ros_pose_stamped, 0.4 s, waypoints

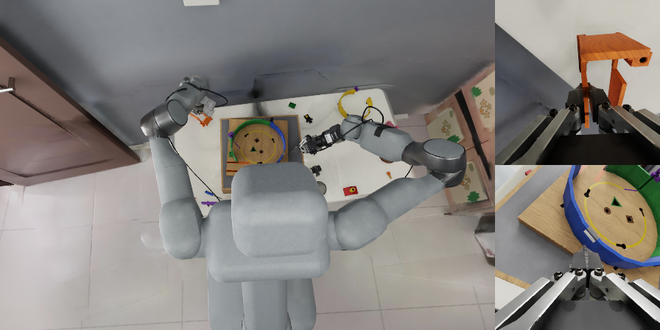R 386 -170 144, -1 71 -71, 86 36 36, 0. L 667 256 52, 23 8 -97, -79 60 -14, 6. Camera -43 50 1316, 31 -1 -95, -5 -100 0
right_pose: {position: {x: 0.3861, y: -0.1701, z: 0.1440}, orientation: {x: -0.457, y: -0.803, z: -0.331, w: 0.192}}
right_gripper: {position: 0.0000}
left_pose: {position: {x: 0.6670, y: 0.2564, z: 0.0524}, orientation: {x: -0.449, y: 0.885, z: -0.016, w: 0.120}}
left_gripper: {position: 0.0064}

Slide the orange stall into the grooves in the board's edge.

right_pose: {position: {x: 0.3860, y: -0.1700, z: 0.1442}, orientation: {x: -0.457, y: -0.803, z: -0.331, w: 0.192}}
left_pose: {position: {x: 0.6677, y: 0.2593, z: 0.1780}, orientation: {x: -0.248, y: 0.957, z: -0.043, w: 0.144}}
left_gripper: {position: 0.0000}
